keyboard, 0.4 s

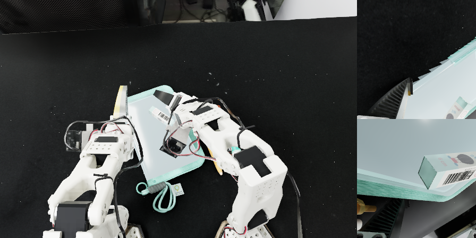R 6 513 289, -23 81 54, -85 -44 29, 68. L -96 512 221, 3 88 46, -1 -46 89, 114. Camera 532, 1 89 45, 100 -1 0

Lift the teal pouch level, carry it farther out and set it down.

R> d2 r33 s3 k1 L> d1 r34 s4 k1
